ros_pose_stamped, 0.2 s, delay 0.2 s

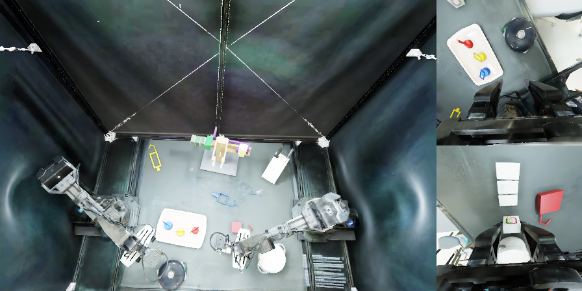R -144 -112 51, 0 -2 -100, 97 -23 1, 36. L -148 274 146, -11 -18 -98, -85 53 0, 50. Camera -205 21 1227, 44 -2 -90, 1 -100 3
right_pose: {position: {x: -0.1443, y: -0.1123, z: 0.0511}, orientation: {x: 0.785, y: 0.620, z: -0.004, w: 0.007}}
right_gripper: {position: 0.0357}
left_pose: {position: {x: -0.1477, y: 0.2743, z: 0.1457}, orientation: {x: 0.480, y: -0.871, z: 0.052, w: 0.094}}
left_gripper: {position: 0.0496}

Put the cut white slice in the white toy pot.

right_pose: {position: {x: -0.1594, y: -0.1778, z: 0.1016}, orientation: {x: 0.834, y: 0.552, z: -0.002, w: 0.001}}
right_gripper: {position: 0.0310}
left_pose: {position: {x: -0.1476, y: 0.2744, z: 0.1455}, orientation: {x: 0.479, y: -0.871, z: 0.051, w: 0.094}}
left_gripper: {position: 0.0498}
